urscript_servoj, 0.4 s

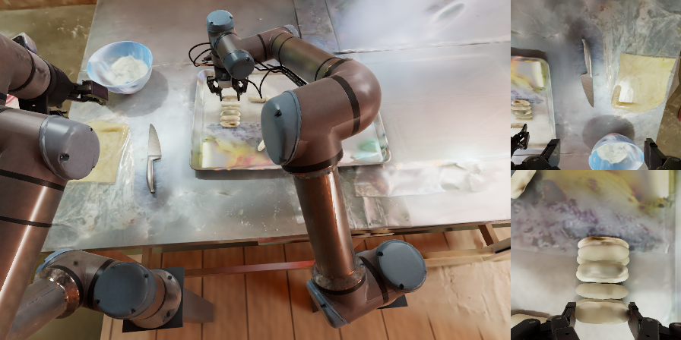R joints 109 -49 72 -113 -90 24, 653 62 69, 1 0 -100, 7 100 0, 58. L joints 72 -126 113 -102 -81 -14, 373 371 405, 46 2 -89, 1 100 3, 87. Camera -108 19 927, 47 -3 -88, -8 -100 -1
servoj([1.9067, -0.8589, 1.2588, -1.9670, -1.5630, 0.4212]) # right
rq_move(86) # right
servoj([1.2516, -2.1956, 1.9669, -1.7769, -1.4084, -0.2519]) # left
rq_move(1) # left

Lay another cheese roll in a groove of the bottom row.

servoj([1.9101, -0.8589, 1.2672, -1.9760, -1.5630, 0.4210]) # right
rq_move(201) # right
rq_move(0) # left
